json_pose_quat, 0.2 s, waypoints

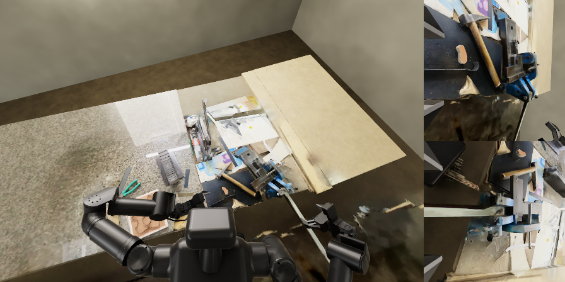R 190 -495 158, 57 37 -74, 54 -84 0, 107. L 253 -1 127, 31 -77 -56, -92 -39 2, 85. Camera 54 -15 1181, 48 1 -88, -1 -100 -1
{"right": {"position": [0.190, -0.495, 0.158], "rotation": [0.102, -0.894, -0.265, -0.347], "gripper": 0.107}, "left": {"position": [0.253, -0.001, 0.127], "rotation": [0.265, 0.738, -0.484, 0.387], "gripper": 0.085}}

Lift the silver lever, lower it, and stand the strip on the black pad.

{"done": true}
